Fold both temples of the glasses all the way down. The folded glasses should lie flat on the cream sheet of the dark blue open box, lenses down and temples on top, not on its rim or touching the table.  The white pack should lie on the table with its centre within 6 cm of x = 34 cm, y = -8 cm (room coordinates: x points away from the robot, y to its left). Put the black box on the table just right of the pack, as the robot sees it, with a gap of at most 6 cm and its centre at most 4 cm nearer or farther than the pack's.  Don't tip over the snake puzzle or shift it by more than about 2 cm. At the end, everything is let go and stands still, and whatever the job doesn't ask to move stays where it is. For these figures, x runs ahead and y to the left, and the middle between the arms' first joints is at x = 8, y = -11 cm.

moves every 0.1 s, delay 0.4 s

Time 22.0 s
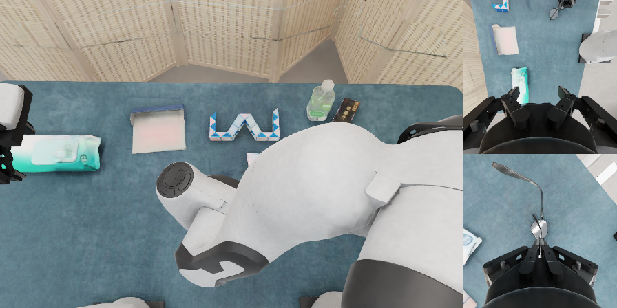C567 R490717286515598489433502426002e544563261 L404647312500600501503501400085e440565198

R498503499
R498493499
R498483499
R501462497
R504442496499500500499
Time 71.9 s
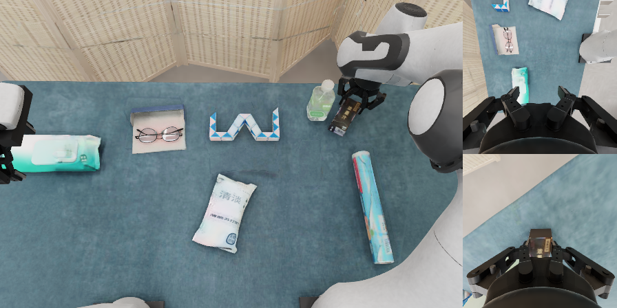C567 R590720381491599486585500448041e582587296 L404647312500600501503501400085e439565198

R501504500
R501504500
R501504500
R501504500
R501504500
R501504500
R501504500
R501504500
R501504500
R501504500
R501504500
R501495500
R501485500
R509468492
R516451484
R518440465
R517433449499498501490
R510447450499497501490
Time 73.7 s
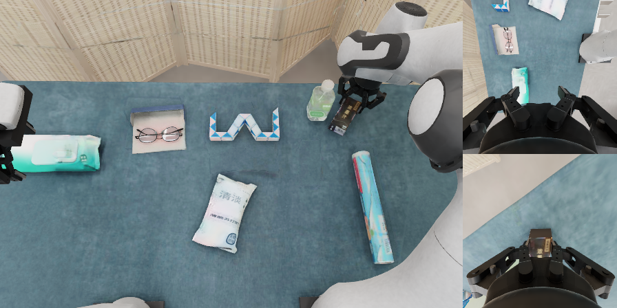C567 R591720382491599486585501447041e582586295 L404647312500600501503501400085e439565198

R495463443499496502490
R481478440499495502490
R472487437499494503490
R475491448500495503490
R473491450501495503490
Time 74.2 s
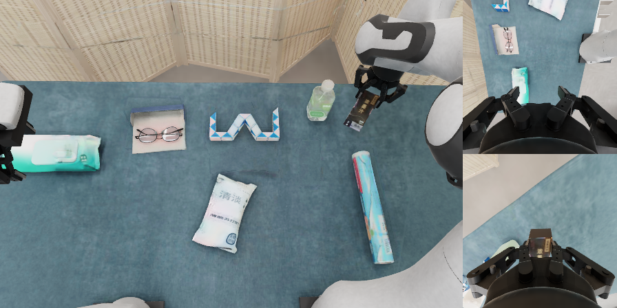C567 R598704376493599486585499447041e582578287 L404647312500600501503501400085e439565198

R472491450502494503490
R468491448502494503490
R472491455502495503490
R469492455502495503490
R466493456502494503490
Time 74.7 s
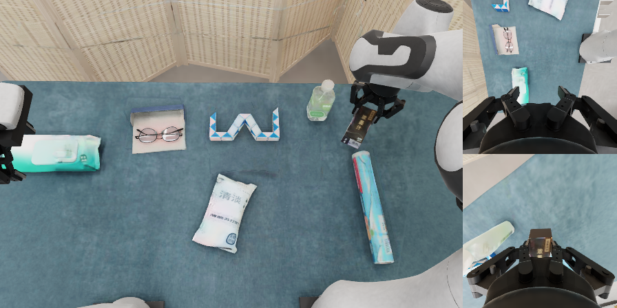C567 R591702362494598483587497451041e578570278 L404647312500600501503501400085e439565198

R461495454502493503490
R468495460502494503490
R466496459502494502490
R466497459502494502490
R462498457501493502490
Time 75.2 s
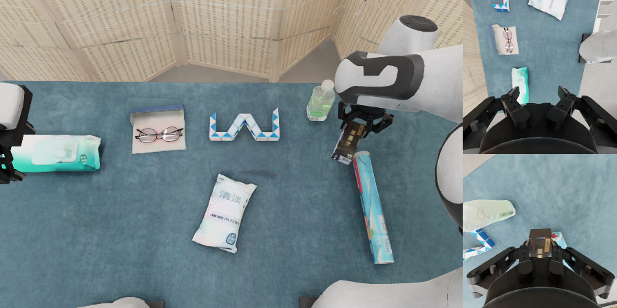C567 R581703351494598483590498456041e573565270 L404647312500600501503501400085e439565198

R469497462501494502490
R468497462501494502490
R468498461502494502490
R464499458502494502490
R472498462502495502490
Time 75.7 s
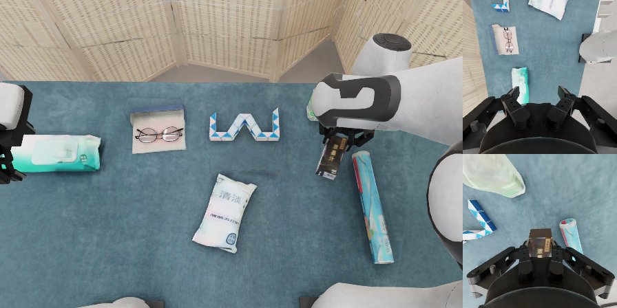C567 R569704341495598482593498464041e569563265 L404647312500600501503501400085e439565198

R472498461501495502490
R472499460501494501490
R468500458501494501490
R474499464502495501490
R474499462502495501490
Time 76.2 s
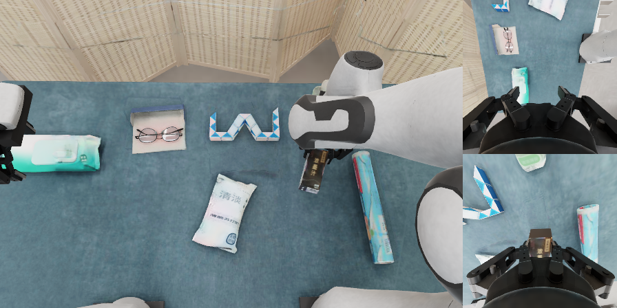C567 R556706333496598482596499471041e564561261 L404647312500600501503501400085e439565198

R474500462502495501490
R471501459501495500490
R479500465501496500490
R479503465501497500490
R482506467502497500490
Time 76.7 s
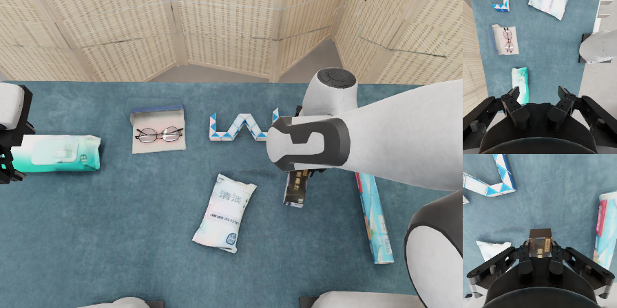C567 R544708324496598482598500479041e560560257 L404647312500600501503501400085e439565198

R483508467
R490506472
R497510478501500500490
R502513483
R505516486
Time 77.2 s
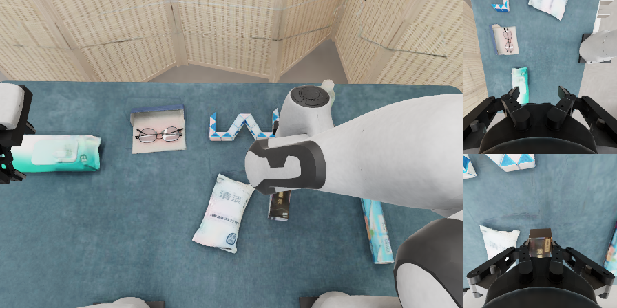C567 R533710316497598482599500487041e557559255 L404647312500600501503501400085e439565198

R505518486
R505517487
R505516488
R507514489
R507514490
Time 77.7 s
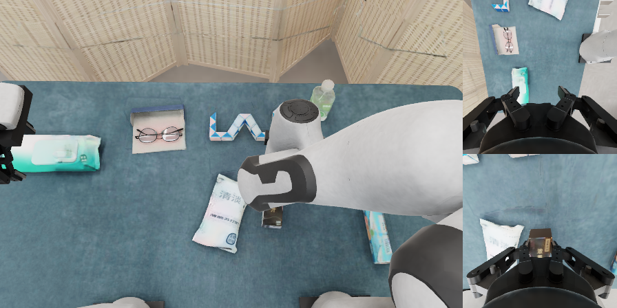C567 R529713312497599484599501489041e556560256 L404647312500600501503501400085e439565198

R508512491
R509511491
R508509491
R508507492
R507505492
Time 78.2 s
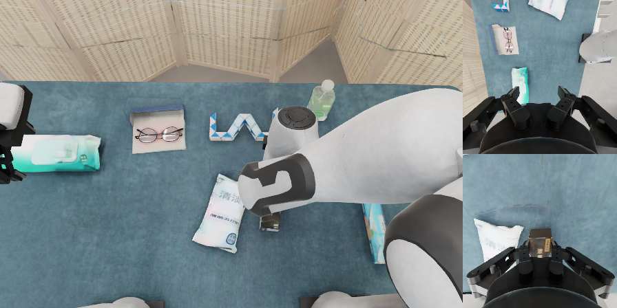C567 R528718311497599483599501488041e557561261 L404647312500600501503501400085e439565198

R507504492
R507503492
R507503492499501499522
R507503492499500499522
R507503492499500499522
